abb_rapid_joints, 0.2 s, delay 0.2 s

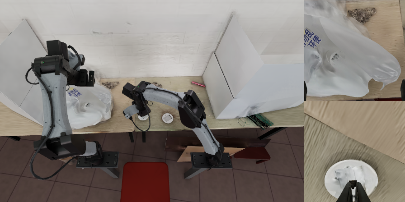R joints 57 131 112 -68 0 -66, 249 82 47, 3 4 -100, 84 54 4, 6. L joints 12 76 98 -83 6 10, 274 341 306, 49 0 -87, 1 -100 1, 98. Camera -186 41 867, 54 -2 -84, 0 -100 3
T_ROB_R: MoveAbsJ [57.2,130.7,111.6,-68.0,0.3,-65.8], vmax, fine, tool0;
T_ROB_R: g_MoveTo 6.4;
T_ROB_L: MoveAbsJ [12.4,76.3,98.2,-83.3,6.3,10.3], vmax, fine, tool0;
T_ROB_L: g_MoveTo 98.2;

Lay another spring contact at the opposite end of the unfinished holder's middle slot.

T_ROB_R: MoveAbsJ [57.8,132.9,112.9,-69.0,0.5,-73.4], vmax, fine, tool0;
T_ROB_R: g_MoveTo 2.8;
